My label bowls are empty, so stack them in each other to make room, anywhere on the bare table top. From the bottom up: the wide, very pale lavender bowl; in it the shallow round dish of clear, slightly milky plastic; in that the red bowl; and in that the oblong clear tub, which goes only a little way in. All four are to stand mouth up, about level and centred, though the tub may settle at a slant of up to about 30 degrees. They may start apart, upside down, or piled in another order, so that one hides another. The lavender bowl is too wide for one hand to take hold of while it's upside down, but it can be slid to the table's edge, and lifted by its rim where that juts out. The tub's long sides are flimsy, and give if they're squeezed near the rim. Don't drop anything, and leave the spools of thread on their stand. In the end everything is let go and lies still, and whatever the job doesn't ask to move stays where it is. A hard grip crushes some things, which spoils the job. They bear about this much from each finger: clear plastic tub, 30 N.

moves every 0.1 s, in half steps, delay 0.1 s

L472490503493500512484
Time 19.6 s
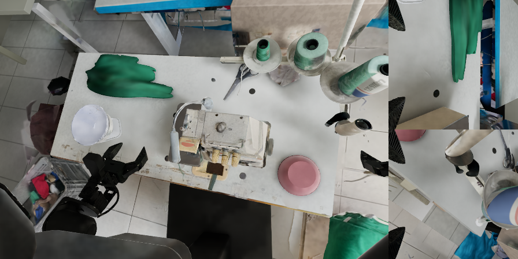C571 R582689275472582551589502545095e530615196 L393691283516560578598498481095e368600164

L442482507485502525484
L449476513491502522487e450488511
L448476511491502522479e449490517
L442480505483504527484
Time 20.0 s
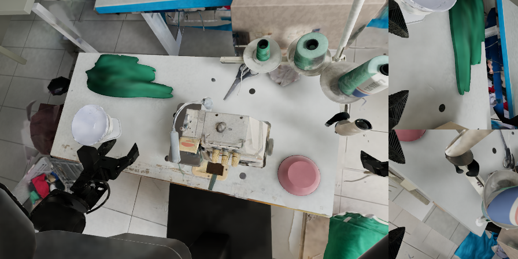C571 R582689275472582551589502545095e530615196 L383689284507568573598510480079e364599165

L452476511489502521488
L453472517493502520479
L448480511489502523483
L449476517491502521487
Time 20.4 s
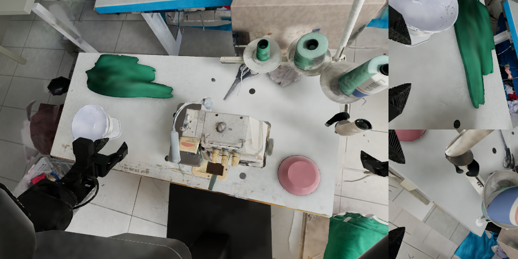C571 R582689275472582551589502545095e530615196 L372685284496576565594525477054e357599169

L473482513497502512495
L477484511497500510483
L474490505495500510484
L474486509497502510488
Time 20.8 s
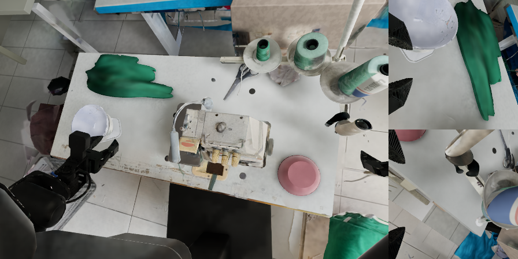C571 R582689275472582551589502545095e530615196 L366683286490578561592532475039e354600173

L476488507497502510495
L482490507496500508500
L486492507498500506500
L488492507498502506500
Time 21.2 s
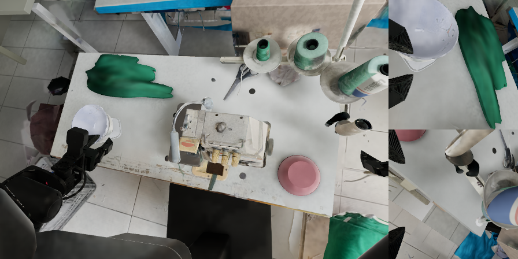C571 R582689275472582551589502545095e530615196 L363682286486579559590536474034e353601175

L486494505498502506500
L486492507498500506500
L490494503
L498494504
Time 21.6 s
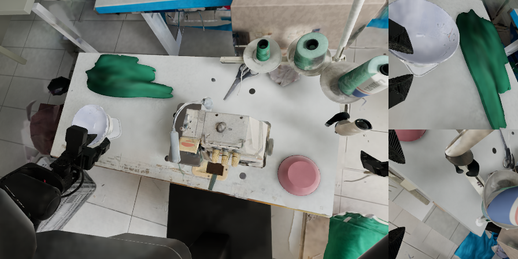C571 R582689275472582551589502545095e530615196 L360681286483580558588538473034e352601177

hold
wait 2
L495522520
L490544541
L488546543500500500492
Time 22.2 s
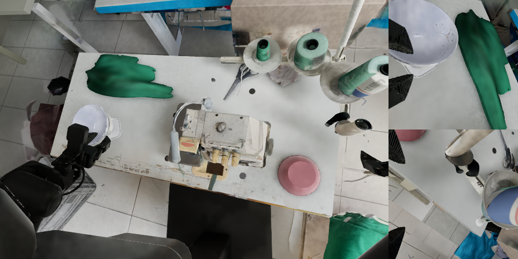C571 R582689275472582551589502545095e530615196 L359685290483580558588539473034e352603180

L492538538500500500492
L495522520500502500468
L498506508500502500471
L498500500500500500481
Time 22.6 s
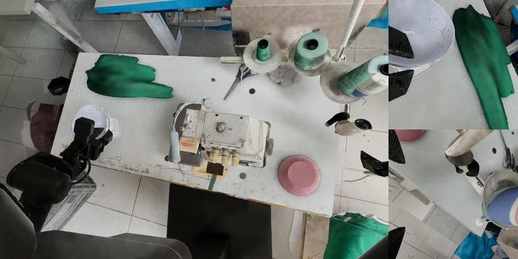C571 R582689275472582551589502545095e530615196 L358689295483580558588539472005e351606185

hold
hold
hold
hold
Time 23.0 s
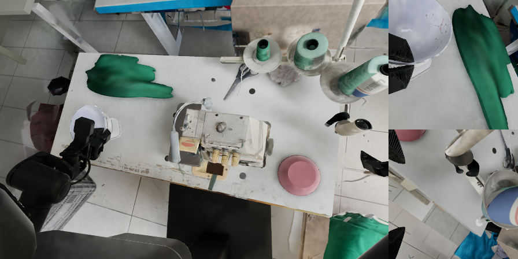C571 R582689275472582551589502545095e530615196 L358689295483580558588539472004e351606185

hold
L500482500
L500462500
L502448504
L500446504
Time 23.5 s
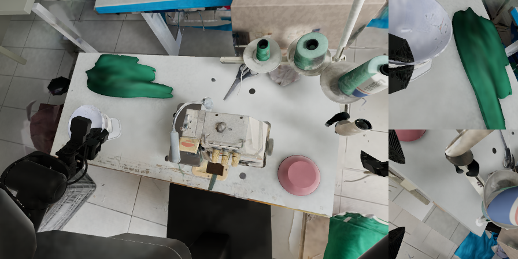C571 R582689275472582551589502545095e530615196 L358684294483580557588538473004e351605184

L500466504
L500488504
hold
hold
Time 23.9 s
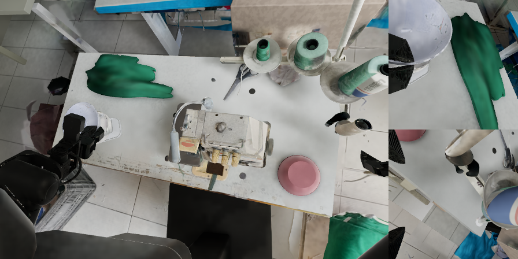C571 R582689275472582551589502545095e530615196 L358679295483580558588539473004e350605184

L530490492500508502497
L557480487498514502497
L575474484498518500497
L546480496500512500497
L546486496502512500497
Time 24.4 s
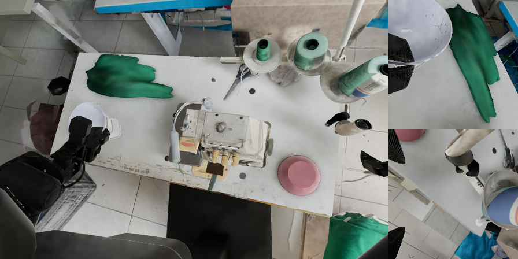C571 R582689275472582551589502545095e530615196 L367676292487580558585539465004e349604185

L559488489500516500497
L577486484500518500497
L548490493500512500497
L552500493500512498497
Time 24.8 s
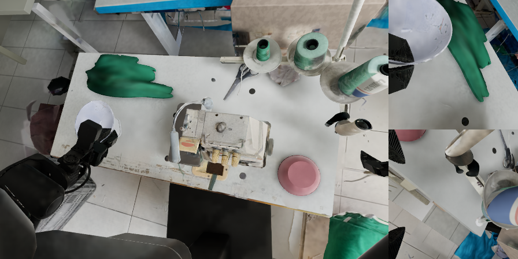C571 R582689275472582551589502545095e530615196 L378674290492580559582539457004e348604186

L560508491500516500497
L575514486500520500497
L566530491500520500497
L557546489498520500497
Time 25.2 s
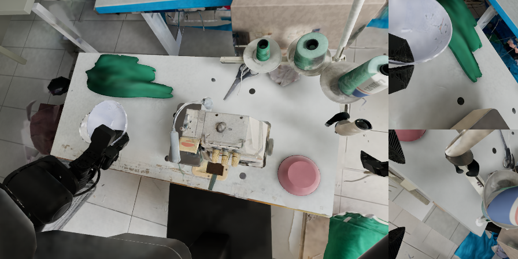C571 R582689275472582551589502545095e530615196 L392678287500581559576539447004e347605189

L550554489498520502497
L530532496500512502497
L524538497500512500497
L530550498500516500497
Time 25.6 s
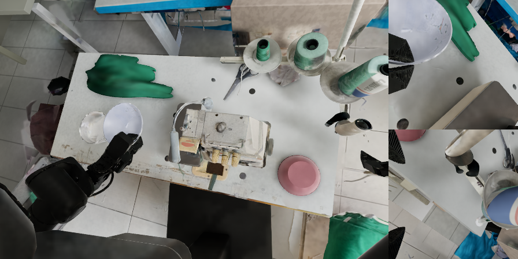C571 R582689275472582551589502545095e530615196 L399686286506581559570539440004e346606193

L532562490498516502497
L524540495500510502497
L516534497500508500497
L514534501500506500497
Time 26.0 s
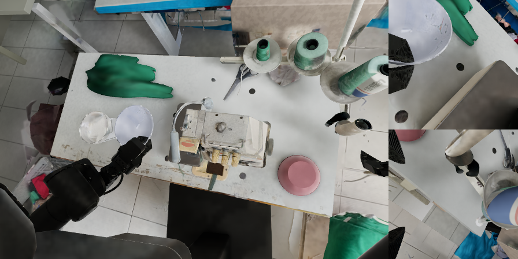C571 R582689275472582551589502545095e530615196 L404696284510581557564538434004e346607196

L510534499500506502497
L512526501
L512522499500504498497
L510516499
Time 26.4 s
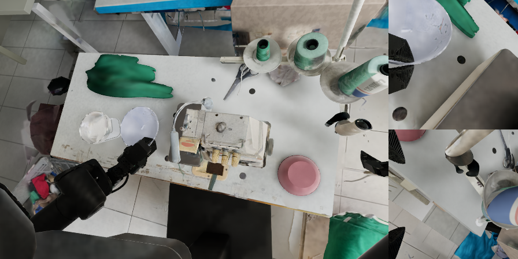C571 R582689275472582551589502545095e530615196 L405702284512582556562538432004e347608198

L504514502
L504512504
L504512504
L504512502
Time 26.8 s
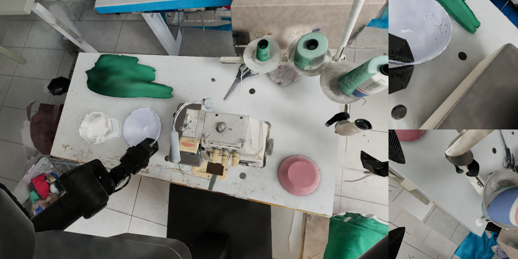C571 R582689275472582551589502545095e530615196 L406705284512582556562538431004e348609198

L504510502
L504506502
L504500504
L502500502500500500523
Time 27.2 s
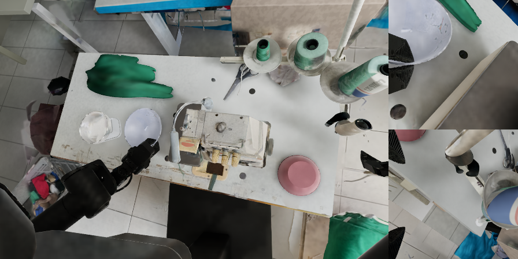C571 R582689275472582551589502545095e530615196 L406706284512582556562538431004e348609198

L502500502500500500523
L502500502500500500519
L504500502500500500508
hold
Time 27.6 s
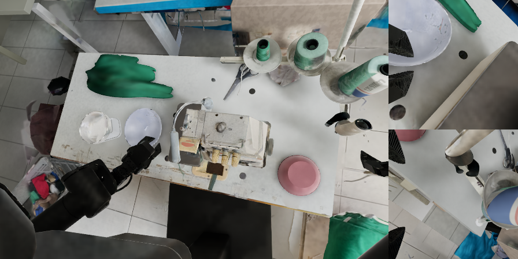C571 R582689275472582551589502545095e530615196 L406706284512582556562538431025e348609198

hold
hold
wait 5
L495472480
L490444460
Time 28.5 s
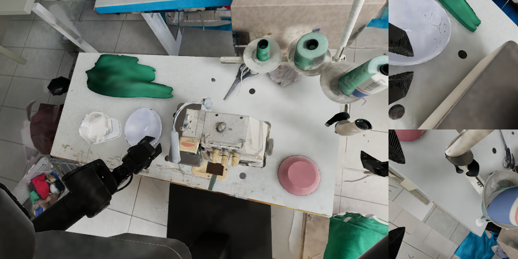C571 R582689275472582551589502545095e530615196 L406704283512582556562538431026e347608197

L460436470492496496500
L431440488484490495500
L415448515486486497500
L425464518488486495500
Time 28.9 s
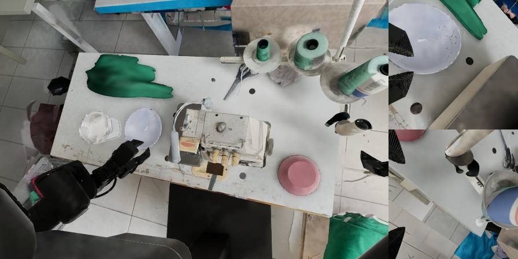C571 R582689275472582551589502545095e530615196 L398694279512586550566531431026e341602194

L425472518488488495500
L449482513492492498500
L447488515492492498500
L441492511486490495500
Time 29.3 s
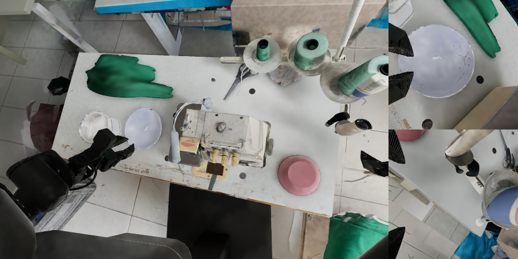C571 R582689275472582551589502545095e530615196 L386690281513590542572520434026e336598194

L415488523486488497500
L445490517494492498500
L443492519494492500500
L438496509486490497500
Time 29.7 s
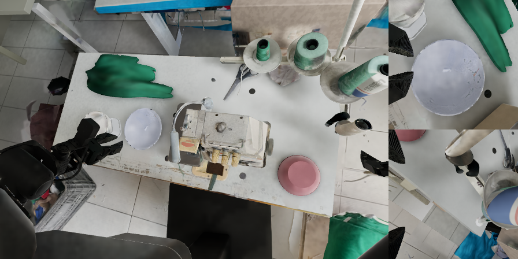C571 R582689275472582551589502545095e530615196 L375688283513592536577514437026e334596196

L423492522488488497500
L445492521494492498500
L455494514494494500500
L462494510492494498500
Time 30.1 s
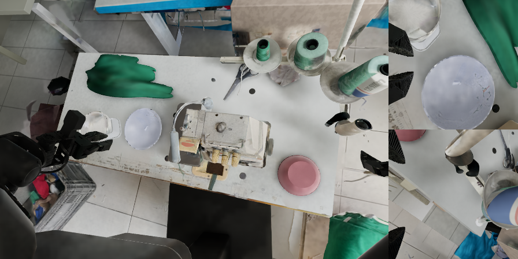C571 R582689275472582551589502545095e530615196 L363688285513595528581506442026e331593200

L459492514494494498500
L467494512496494498500
L472496509
L478496507498498500500
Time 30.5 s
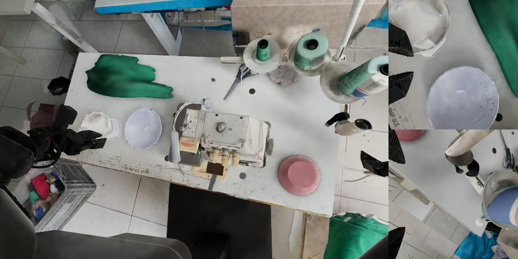C571 R582689275472582551589502545095e530615196 L358688286514596525583503444026e330592202

L482496507496498500500
L484496507
L486496507498498498500
L486496505
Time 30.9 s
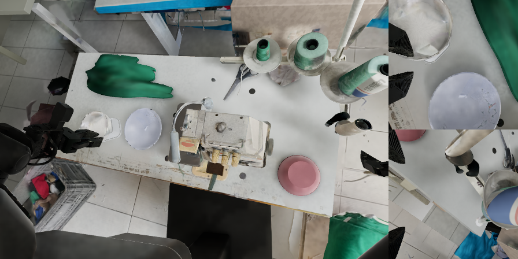C571 R582689275472582551589502545095e530615196 L354687287514596522584500446026e329592204

L484494509500498500500
L492496506
L496498502
hold
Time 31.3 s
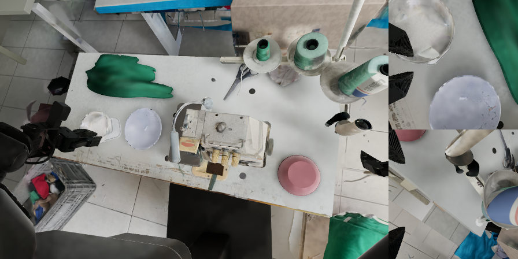C571 R582689275472582551589502545095e530615196 L353687288514596522584500446026e329592205

hold
L498522508
L501542512
L503536510
L506530508
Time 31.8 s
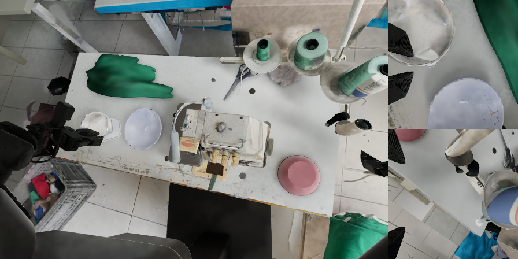C571 R582689275472582551589502545095e530615196 L353693289514597522584500446026e329593206

L505528512
L506522506
L502508506500500500474
L500502504500500500474
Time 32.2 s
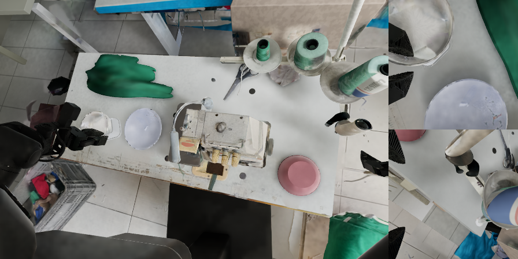C571 R582689275472582551589502545095e530615196 L353697290514597522584500446019e331595208

L500500502500500500482
hold
hold
hold
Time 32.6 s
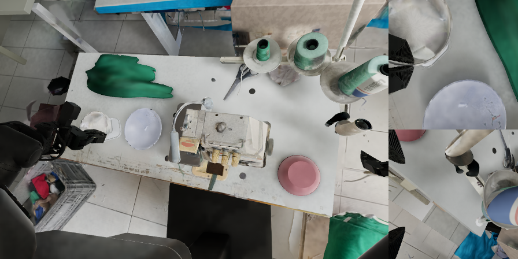C571 R582689275472582551589502545095e530615196 L353696291514597522584500446003e331595208

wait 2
L500480498
L500456498
L498464504
L498484508
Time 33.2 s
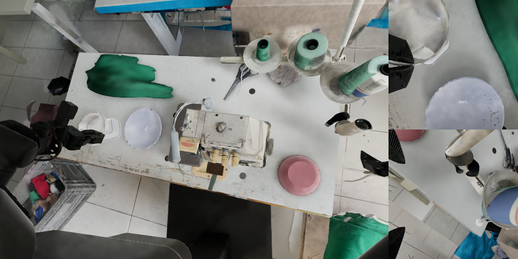C571 R582689275472582551589502545095e530615196 L353692290514597521585500447003e330594208

hold
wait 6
L528492501
L556484501
L578480502
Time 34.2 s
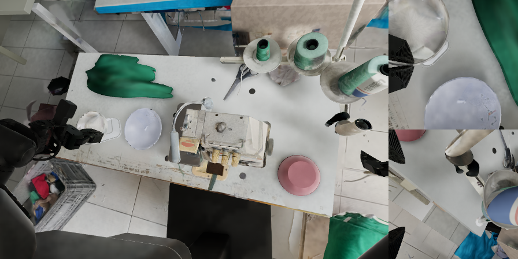C571 R582689275472582551589502545095e530615196 L358690290513597521585501447003e331596208

L578482504502500500498
L580488504
L582490504
L580494504502502500498
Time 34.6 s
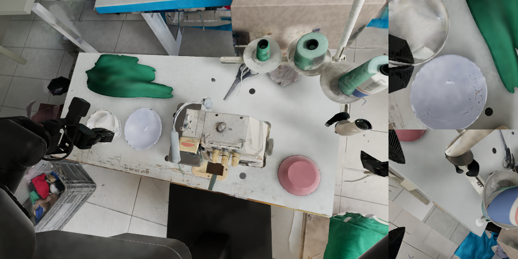C571 R582689275472582551589502545095e530615196 L372687289512597522585501447003e338603210

L580498504
L582500502
L580504504
L572508506502500502498
